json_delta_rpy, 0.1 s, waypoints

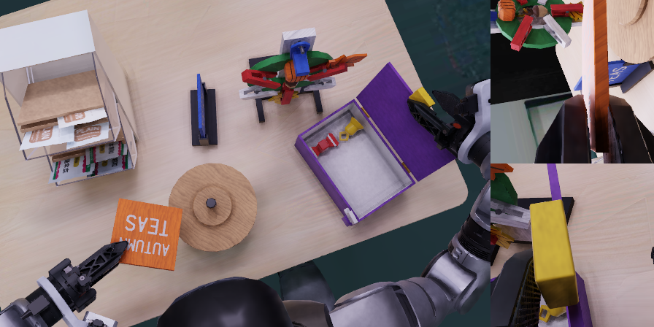R 241 -357 175, 86 22 -46, 6 -94 -34, 45. L 185 116 187, 35 -87 -34, -14 32 -94, 5. Camera 93 -26 968, 19 -7 -98, -34 -94 0

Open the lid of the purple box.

{"right": {"position": {"x": 4.9, "y": -14.6, "z": 2.7}, "rotation": {"roll": 4.7, "pitch": 0.3, "yaw": -3.1}, "grip": 0.55}, "left": {"position": {"x": -0.6, "y": -0.4, "z": -0.9}, "rotation": {"roll": -0.1, "pitch": 0.4, "yaw": 0.4}, "grip": 0.00}}
